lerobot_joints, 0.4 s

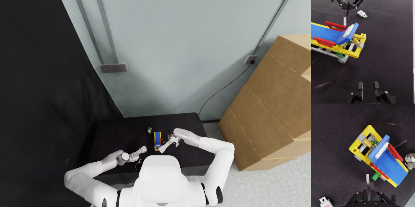R joints 80 45 -100 -101 -6 13 47, 442 -84 97, 28 33 -90, 67 61 42, 5. L joints -71 64 114 -110 -53 5 -12, 336 80 53, 25 -73 -64, -94 -33 0, 24. Camera -58 14 1181, 67 -3 -74, -7 -100 -3
{"right_j1.pos": 80.1, "right_j2.pos": 44.8, "right_j3.pos": -99.5, "right_j4.pos": -101.5, "right_j5.pos": -5.7, "right_j6.pos": 13.2, "right_j7.pos": 46.8, "right_grip.pos": 7, "left_j1.pos": -70.8, "left_j2.pos": 63.8, "left_j3.pos": 113.7, "left_j4.pos": -109.9, "left_j5.pos": -52.6, "left_j6.pos": 4.7, "left_j7.pos": -11.7, "left_grip.pos": 34}

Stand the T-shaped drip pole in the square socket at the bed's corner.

{"right_j1.pos": 85.9, "right_j2.pos": 39.9, "right_j3.pos": -105.3, "right_j4.pos": -109.0, "right_j5.pos": -17.2, "right_j6.pos": 16.6, "right_j7.pos": 54.0, "right_grip.pos": 0, "left_j1.pos": -70.8, "left_j2.pos": 63.8, "left_j3.pos": 113.7, "left_j4.pos": -109.9, "left_j5.pos": -52.6, "left_j6.pos": 4.7, "left_j7.pos": -11.7, "left_grip.pos": 33}
